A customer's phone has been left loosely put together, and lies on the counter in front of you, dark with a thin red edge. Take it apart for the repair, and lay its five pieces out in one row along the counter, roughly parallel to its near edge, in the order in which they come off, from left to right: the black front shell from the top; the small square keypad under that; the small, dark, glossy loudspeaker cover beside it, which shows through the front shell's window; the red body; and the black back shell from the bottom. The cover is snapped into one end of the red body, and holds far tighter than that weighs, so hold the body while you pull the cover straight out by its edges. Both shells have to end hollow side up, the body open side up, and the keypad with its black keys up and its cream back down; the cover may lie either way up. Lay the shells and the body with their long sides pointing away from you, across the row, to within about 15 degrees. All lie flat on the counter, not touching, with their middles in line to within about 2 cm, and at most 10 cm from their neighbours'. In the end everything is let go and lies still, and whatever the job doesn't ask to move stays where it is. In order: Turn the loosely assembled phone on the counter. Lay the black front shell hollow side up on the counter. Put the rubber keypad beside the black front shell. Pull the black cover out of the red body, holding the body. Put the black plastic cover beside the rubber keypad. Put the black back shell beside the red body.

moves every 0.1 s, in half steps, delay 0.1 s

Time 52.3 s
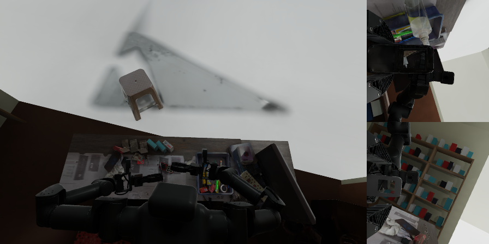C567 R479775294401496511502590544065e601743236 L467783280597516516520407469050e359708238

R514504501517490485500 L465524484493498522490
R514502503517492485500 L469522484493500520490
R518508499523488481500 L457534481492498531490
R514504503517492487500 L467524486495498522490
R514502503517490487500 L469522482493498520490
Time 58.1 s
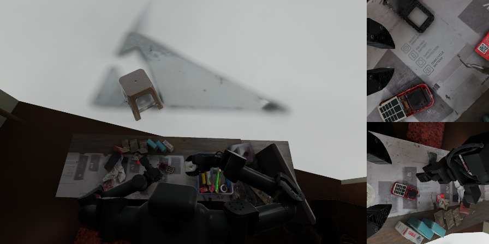C567 R503786295433574501502501600065e612722246 L455833286500600499574500567033e385751239

L553504543502462500500
L548504539500466498500e560530528
L540504534500472498500e546518533
L530502528500478500500
L519500515500488500500
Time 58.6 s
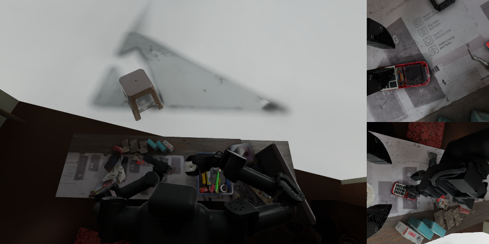C567 R503786295433574501502501600065e612722246 L466834295501600500551500586033e400760244

L515502513500490500500
L513502515500488502500e516500525
L517500515500488500500e514498529
L513500513502492500500
L513502511502492500500
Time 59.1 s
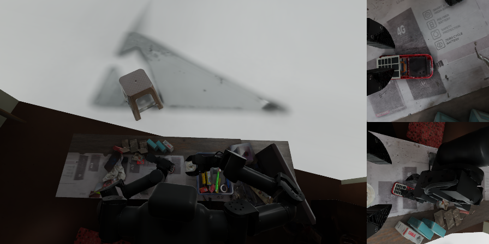C567 R503786295433574501502501600065e612722246 L470834298501600500542500591033e405761248

L513502509500492500500
L511500511500492500500e508494528
L509500510500492500500e504492532
L502500508
L498500504
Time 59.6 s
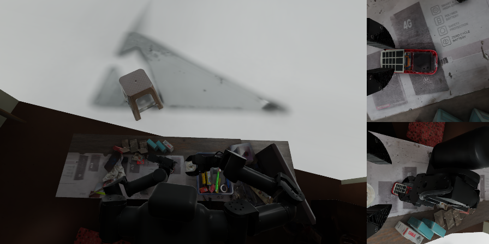C567 R503786295433574501502501600065e612722246 L473835300501600500536500593033e408761252

hold
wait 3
L496506502
L494512504
L494514504500498502500
L494514504e497492520
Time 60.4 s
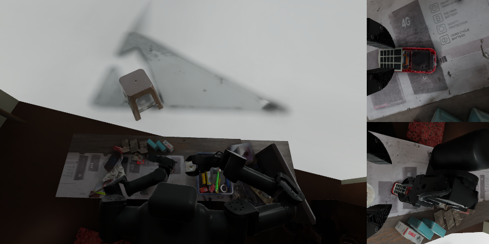C567 R503786295433574501502501600065e612722246 L473836301501600500535500594033e408761253

L500514502500496500500e495490524
L496512504
L498510502
L498508500
L500506500e497490520
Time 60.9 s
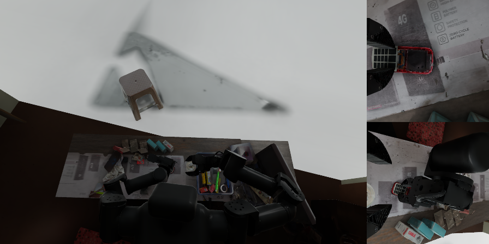C567 R503786295433574501502501600065e612722246 L472839302500600500533500594033e408760256

L502506500e495488524
L498502504
L500500500
L500500500
hold
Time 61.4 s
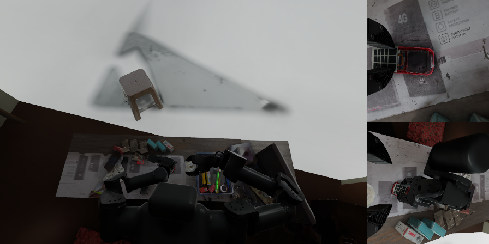C567 R503786295433574501502501600065e612722246 L473840301501600500533500594033e407758259

hold
hold
L500502500
hold
Le497494510
Le497494510
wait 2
L500500500500500500517
